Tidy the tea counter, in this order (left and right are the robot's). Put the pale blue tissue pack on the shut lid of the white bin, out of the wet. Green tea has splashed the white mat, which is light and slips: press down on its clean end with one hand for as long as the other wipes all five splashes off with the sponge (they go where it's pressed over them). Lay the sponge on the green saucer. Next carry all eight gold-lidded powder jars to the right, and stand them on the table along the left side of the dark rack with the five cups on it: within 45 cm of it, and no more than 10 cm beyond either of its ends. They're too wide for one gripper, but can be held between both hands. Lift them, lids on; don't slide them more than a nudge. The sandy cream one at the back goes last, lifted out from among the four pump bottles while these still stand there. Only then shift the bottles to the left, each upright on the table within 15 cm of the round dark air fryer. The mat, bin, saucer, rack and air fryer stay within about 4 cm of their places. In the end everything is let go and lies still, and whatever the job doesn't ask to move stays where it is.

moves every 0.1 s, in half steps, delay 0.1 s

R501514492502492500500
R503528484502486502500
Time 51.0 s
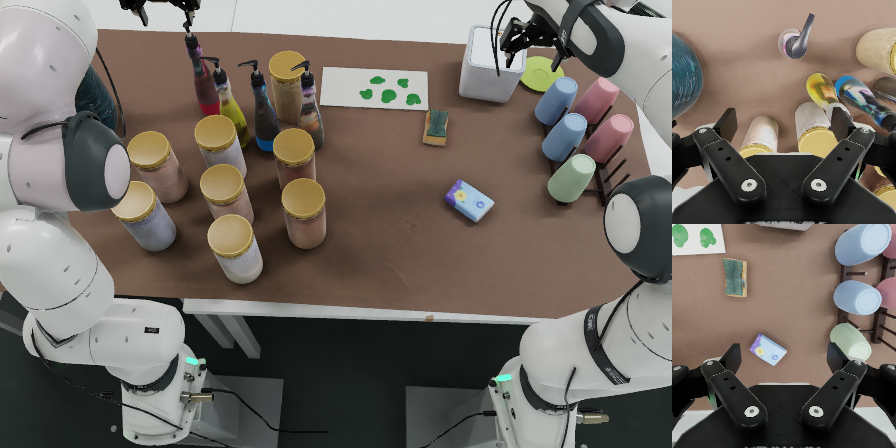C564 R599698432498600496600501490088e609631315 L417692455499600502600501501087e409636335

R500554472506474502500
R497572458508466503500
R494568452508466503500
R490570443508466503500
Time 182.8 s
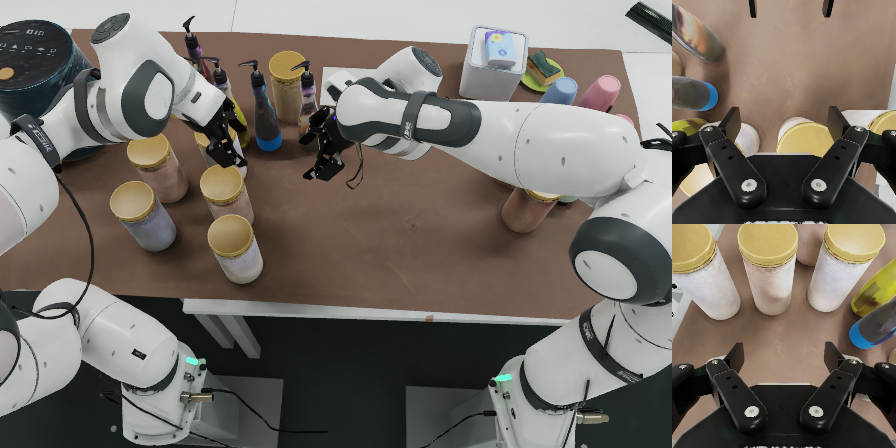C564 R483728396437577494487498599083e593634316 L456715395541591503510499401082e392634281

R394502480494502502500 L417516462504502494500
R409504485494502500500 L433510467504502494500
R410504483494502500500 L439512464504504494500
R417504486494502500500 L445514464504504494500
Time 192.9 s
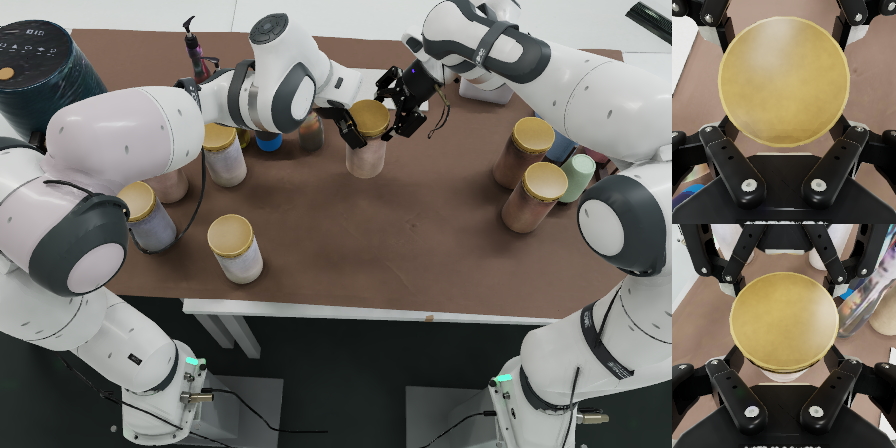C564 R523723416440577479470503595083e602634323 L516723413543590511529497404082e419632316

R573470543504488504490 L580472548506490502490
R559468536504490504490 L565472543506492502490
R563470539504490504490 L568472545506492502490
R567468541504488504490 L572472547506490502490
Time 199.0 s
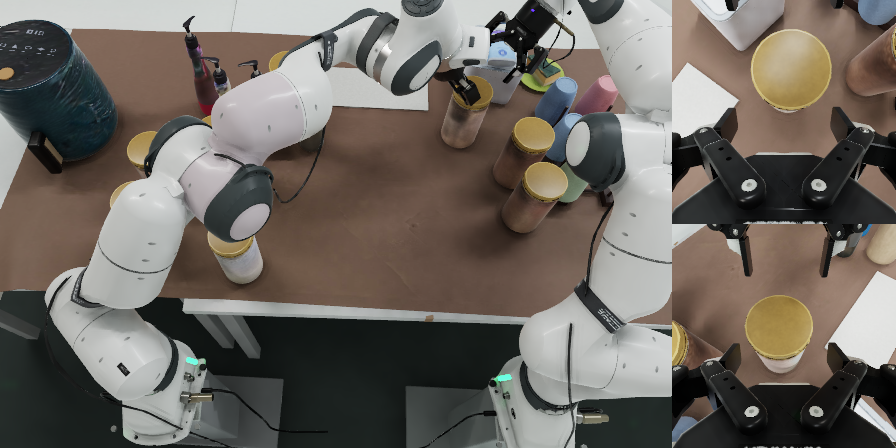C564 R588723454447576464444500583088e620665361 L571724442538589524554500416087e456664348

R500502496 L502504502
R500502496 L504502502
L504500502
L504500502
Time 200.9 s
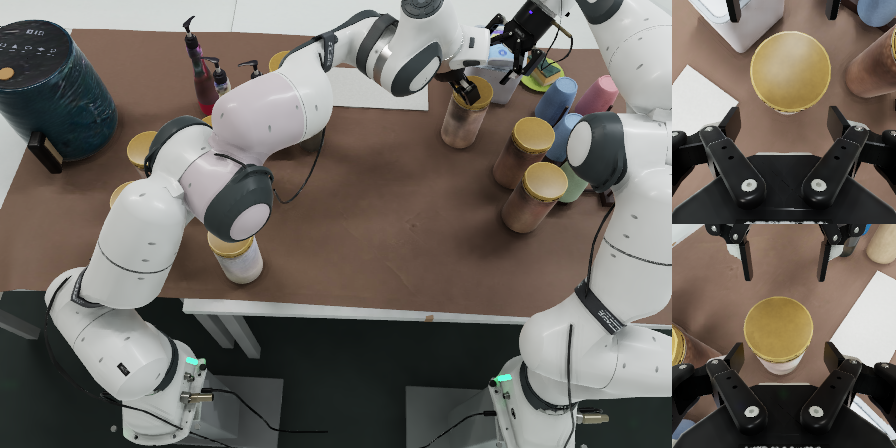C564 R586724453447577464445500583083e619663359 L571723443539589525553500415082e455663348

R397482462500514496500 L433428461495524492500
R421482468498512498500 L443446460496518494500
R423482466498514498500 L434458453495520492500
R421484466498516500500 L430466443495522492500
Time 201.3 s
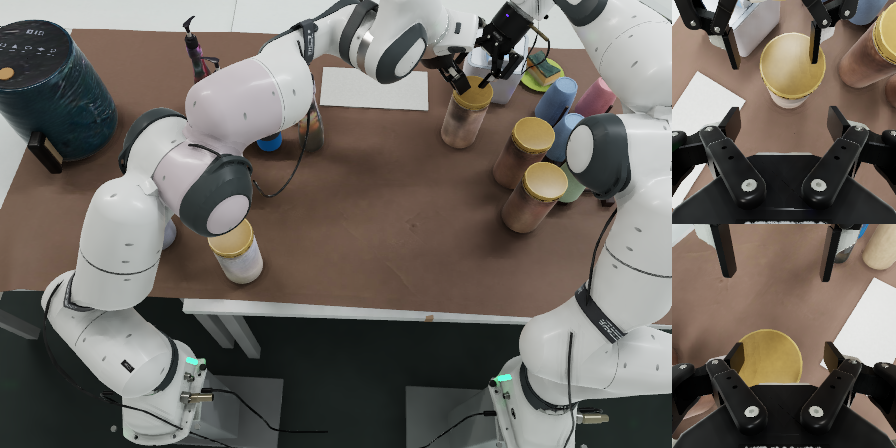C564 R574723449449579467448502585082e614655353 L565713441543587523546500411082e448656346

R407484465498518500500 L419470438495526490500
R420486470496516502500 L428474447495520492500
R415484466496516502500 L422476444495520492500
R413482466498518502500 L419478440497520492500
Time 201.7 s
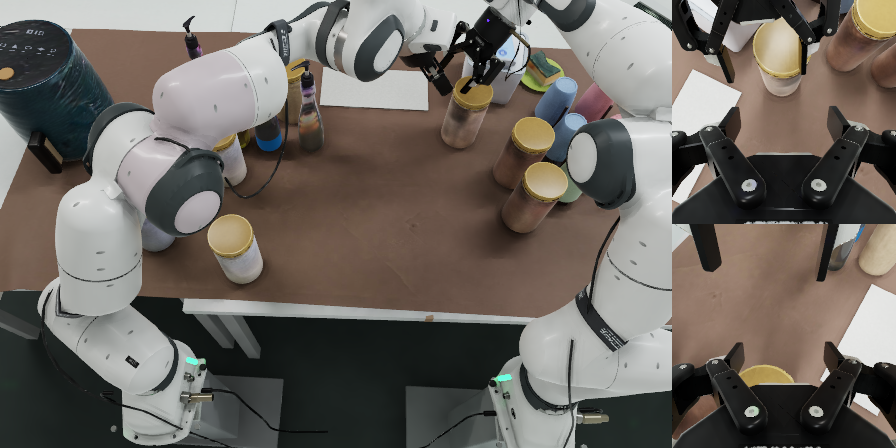C564 R564722445449581470452503588082e611649348 L556709436548586517537498407082e440648341

R405482465498520502500 L413480436497522490500
R420482470498518502500 L424482446497518492500
R419480468498520500500 L420484446499518492500
R415480466498522500500 L419486442499520490500
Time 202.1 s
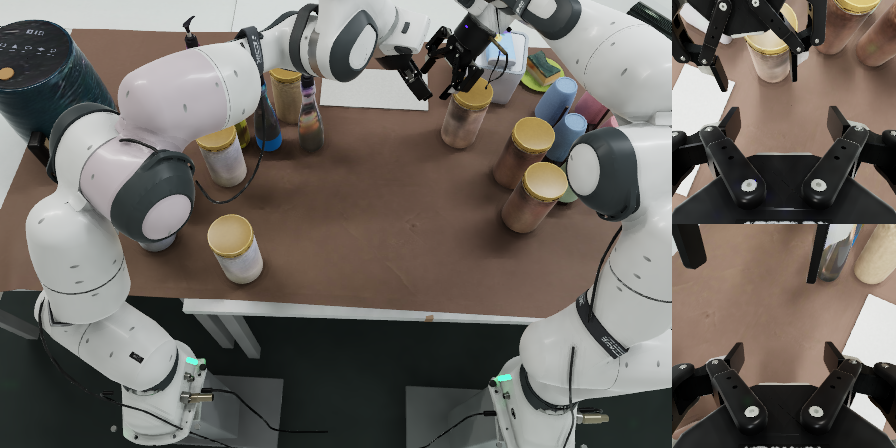C564 R553721440450582473458504591082e607645342 L546707431552585512529496404082e432641336

R407480463498524500500 L413488436499522490500
R421480468498518502500 L426488445497518492500
R419480466498520502500 L421488442497518492500
R417480464498522502500 L421488438497520490500
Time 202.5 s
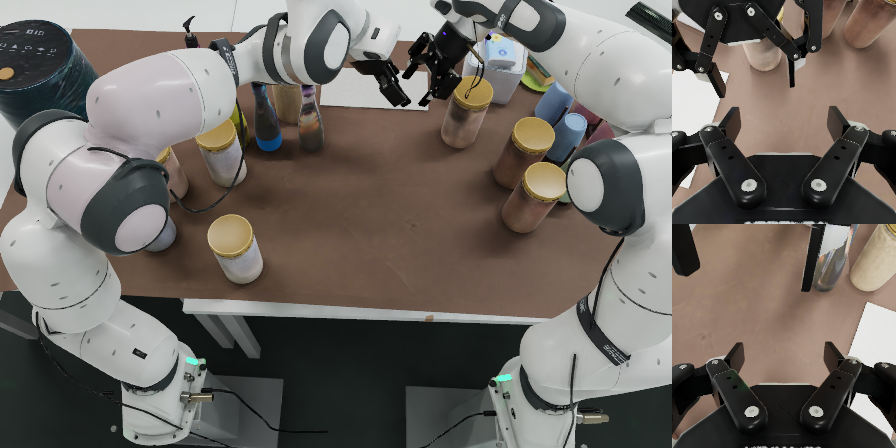C564 R542721435451584478465505594082e604641336 L536706426555583508520496402082e426637329

R409480461498526500500 L413490432497522488500
R423480468496520502500 L427490441497518490500
R421480464496522502500 L423488442499516490500
R419478464498524502500 L421486440499518490500
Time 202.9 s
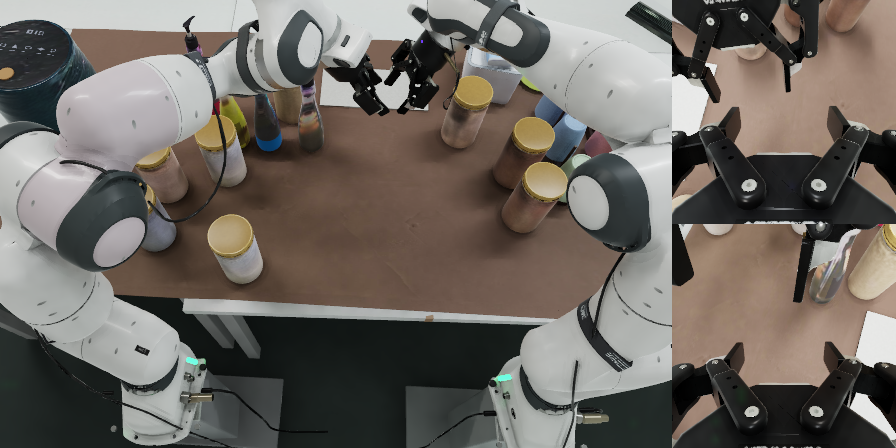C564 R531720430452586482474505596082e602638330 L526707420558581502512495401082e421633322

R411480461498526500500 L413488436499520488500
R423480466498522502500 L428486445497518490500
R423480462498522500500 L426486445499518488500
R423480462498526498500 L427484441499518486500
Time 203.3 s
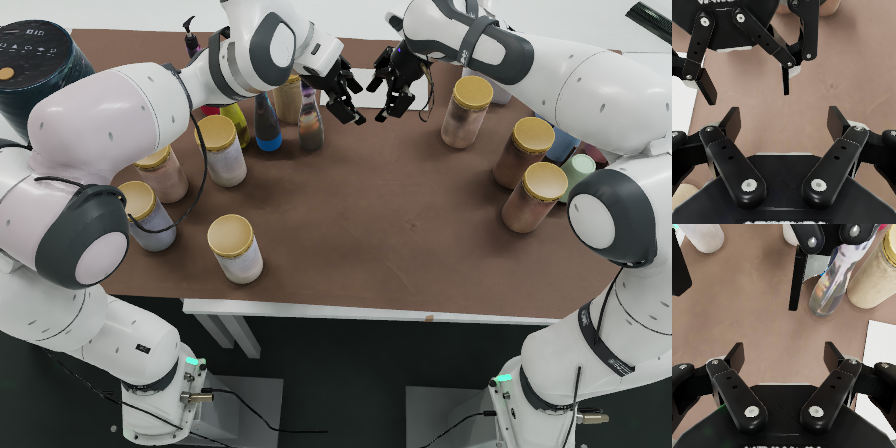C564 R520719424452587487483505598082e599636325 L515707415560580497503494400082e417631315

R417480458498528496500 L421486438499520484500
R433482465498522496500 L434484447499516486500
R435484461498522494500 L432482445499518486500
R435486461500524494500 L431480441499520484500
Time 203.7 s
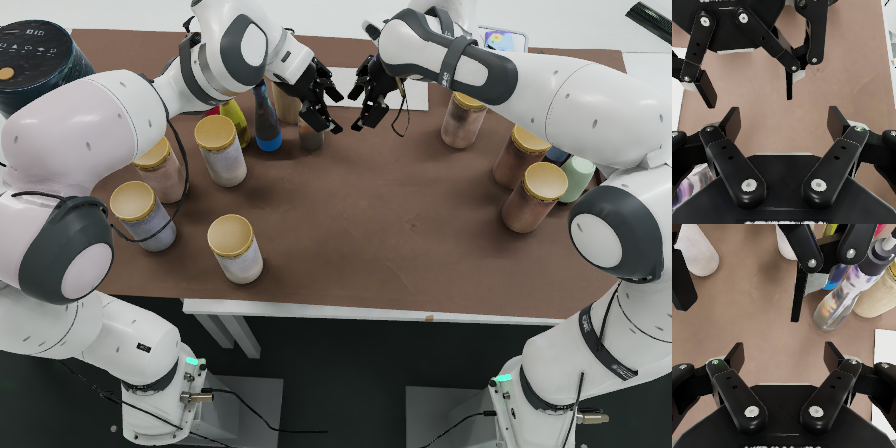C564 R509718418453588492494506600082e597635321 L505708409561579492495494400082e413630310

R426488455499526492500 L425480437499522482500
R439488462500522494500 L440480448501516484500
R439488458500522494500 L440478446501516482500
R439488456500524494500 L437478440501518482500
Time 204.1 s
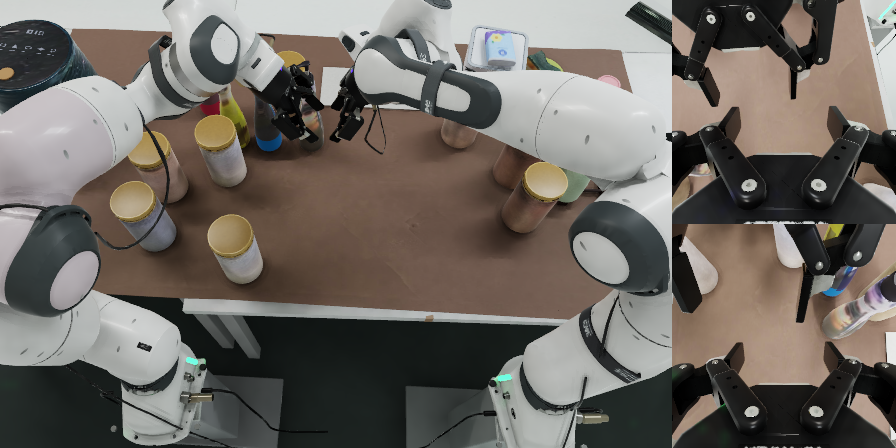C564 R499718411456590496504506600082e596634318 L494708404562577486486493401082e410630305

R432490449500526494500 L429480437501520480500
R443490458500520496500 L442480446501516482500
R444490452500520496500 L442482446501516482500
R446492450500522494500 L439484440501518484500
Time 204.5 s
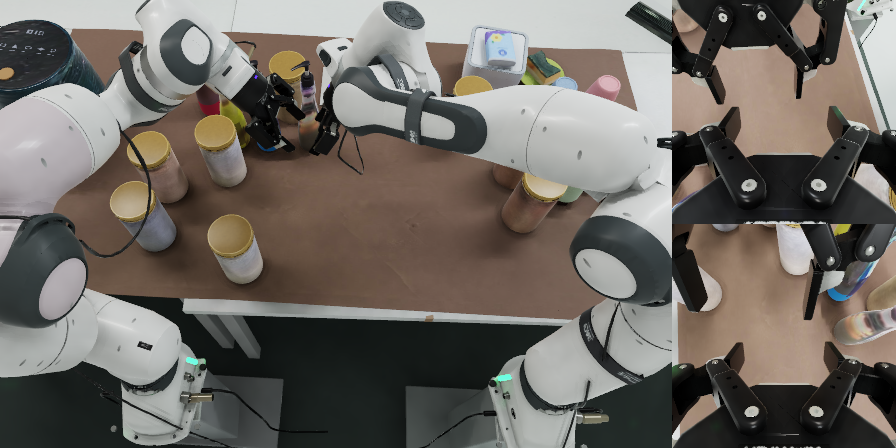C564 R490718403459591501514506599082e594633315 L484709398563575481478493403082e407630300

R440492442500526494500 L431486437501520484500
R448490452500520496500 L442486446503516486500
R448492446500520496500 L438490444503516486500
R452494443500522496500 L433494439503518488500
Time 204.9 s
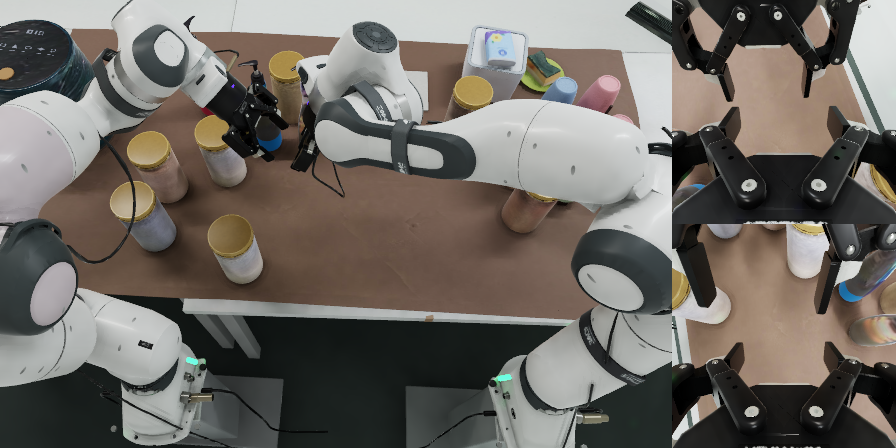C564 R482719394463593504523505597082e593633313 L475709393565572475471493404082e404630297

R445496436500524496500 L425498431503520486500e486506449
R454494447500520498500 L440494442503516488500e491506455
R456496445500518498500 L440496442505516488500
R457496441500520496500 L439500438505518488500
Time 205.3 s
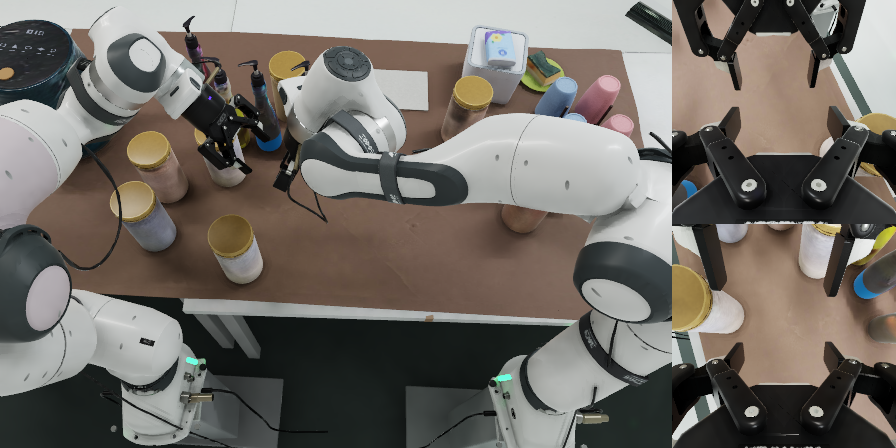C564 R476721385466594507531504595082e591633311 L465711387565569470464493407082e403630293

R455498433500522496500 L435504431505520486500
R460496445500518498500 L447500440503514488500
R459498441500518498500 L449506438505514488500
R461500439500518498500 L449512434505514488500
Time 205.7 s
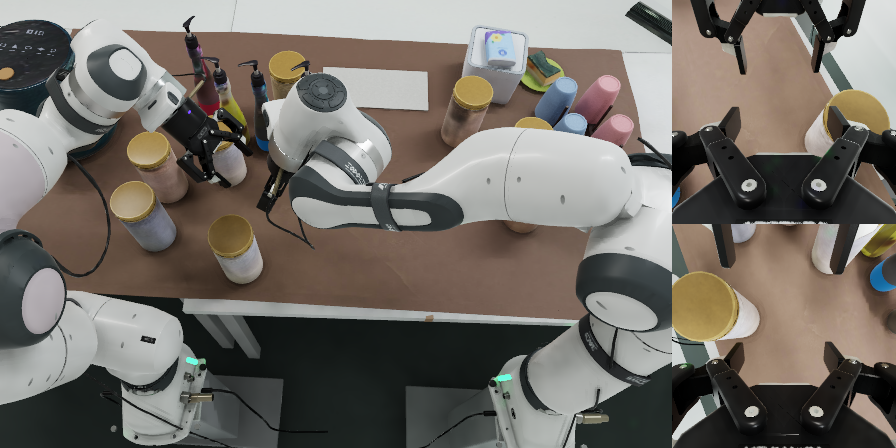C564 R470722374470595510538502592083e590633309 L456714380565568465457494410082e402631291

R459504429500520498500 L444518428505516486500
R464502443500516498500 L455510439505512486500
R466502444498516498500 L463512441505512488500
R468502450498516500500 L470514442505510488500
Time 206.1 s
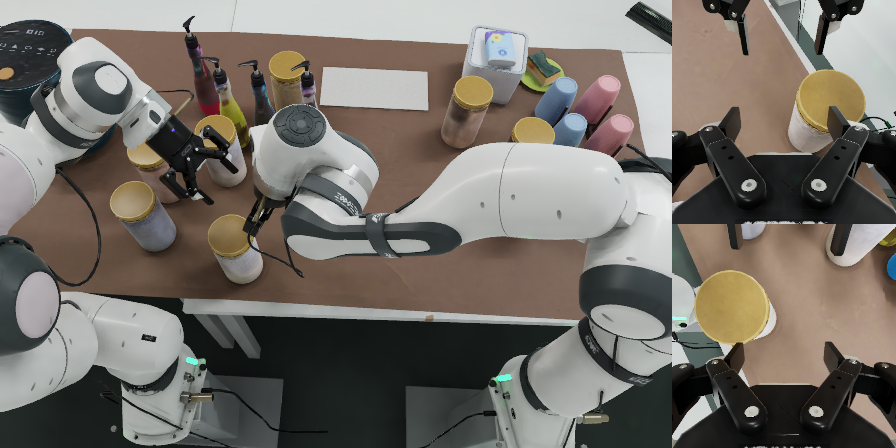C564 R466724363473596513544501590083e589633307 L449719373564566461452495412082e400631288

R470502452498516498500 L474514442505510490500
R473502456498514498500 L476512448505508488500
R473502462498512498500 L480506453505508488500
R478500478498510500500 L487498463505506490500
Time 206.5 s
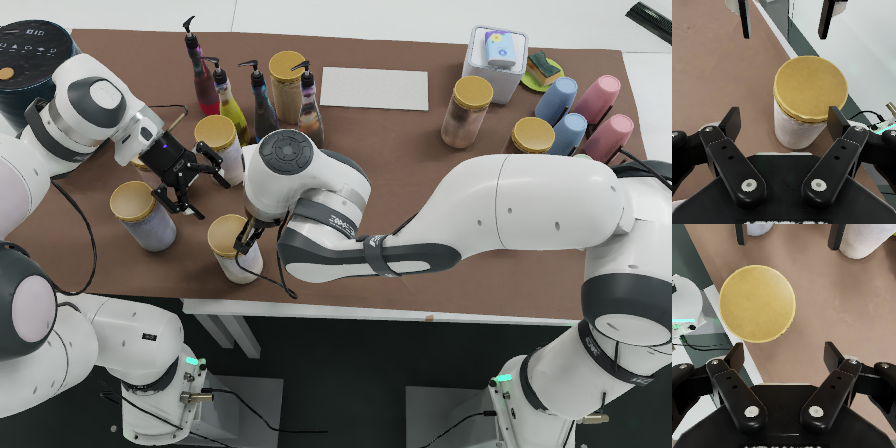C564 R464726355475596514548500588083e588633306 L444724367563566459449496414082e400632286

R481498483498510500500 L491494467505504490500
R481498487498510500500 L494492470505504492500
R481498485498508500500 L494494472505504490500
R479498484496508500500 L494494472505504490500
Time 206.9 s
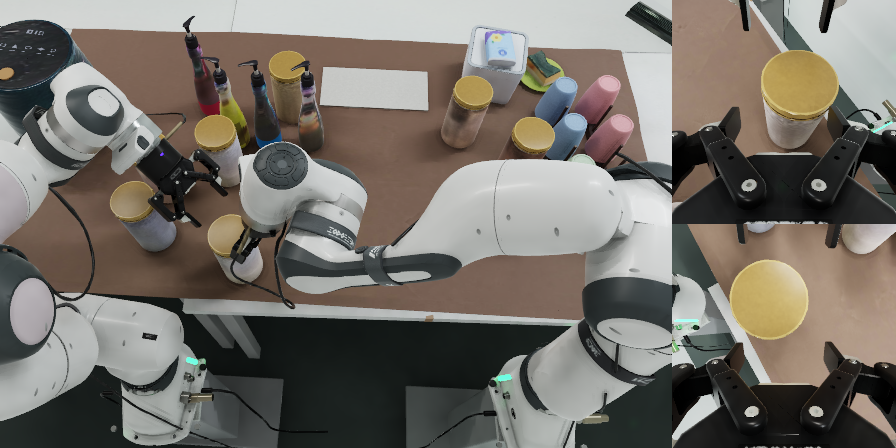C564 R463727352475596515550499586083e588633305 L443726365563565458448496415082e400632285

R479498484496508498500 L494496472505504490500
R479498486498508498500 L494496474505504492500
R479498490498508498500 L494494476505502492500
R479496494496508500500 L497490480507502491500
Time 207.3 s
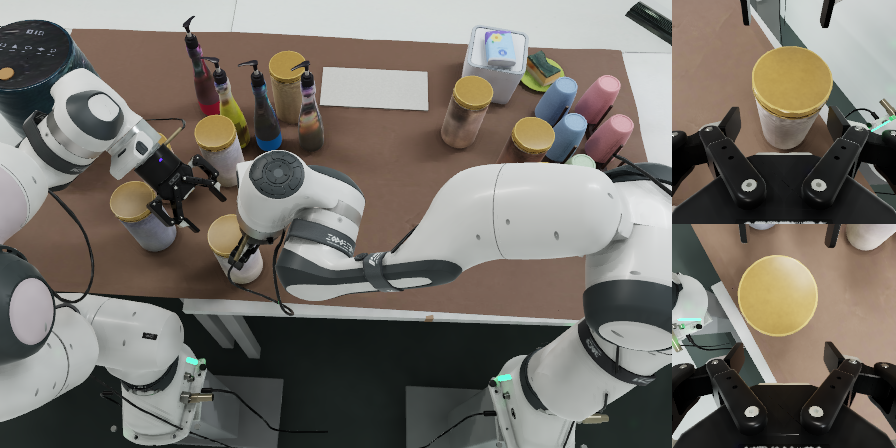C564 R462727349476596516551499586083e588633305 L442728363563565457447495415082e400632284

R480496497496508500500 L499486484507502491500
R482496501496506500500 L499484486507502491500
R482496501496506500500 L499484488507502491500
R482496501496506500500 L499484488507502491500
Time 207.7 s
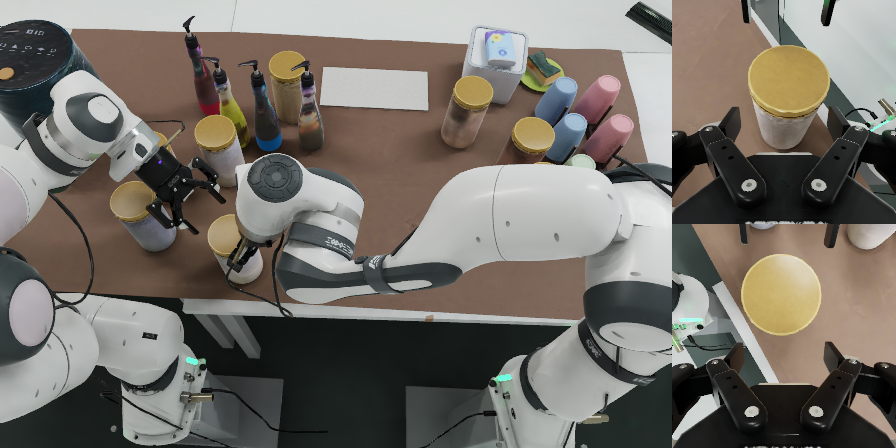C564 R462727348476596516552499586083e587633305 L442728362563564457447496415082e399632284

R482496501496504500500 L499486488505500492500
R482496503 L501488490504500494500
R486498503 L502492494
R490498505 L504496498
